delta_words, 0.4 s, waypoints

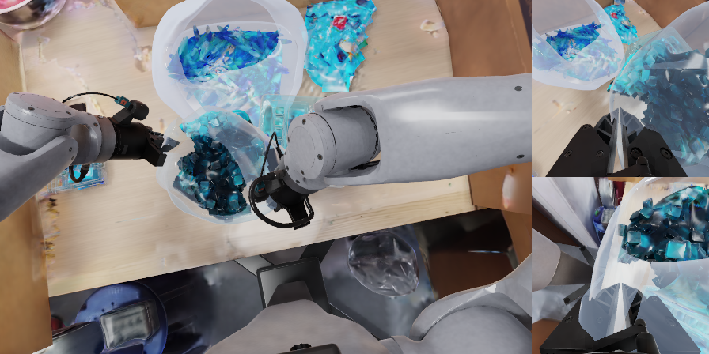R -44 600 96, -39 91 -14, -36 -1 93, 3. L -242 602 217, 43 87 25, 77 -21 -61, 2. Camera 856, -8 97 24, 100 9 0

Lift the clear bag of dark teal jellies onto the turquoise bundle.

R right 112 down 2 away 73 tipnear 1 ccw 3 close 3 L right 106 away 58 ccw 4 close 2
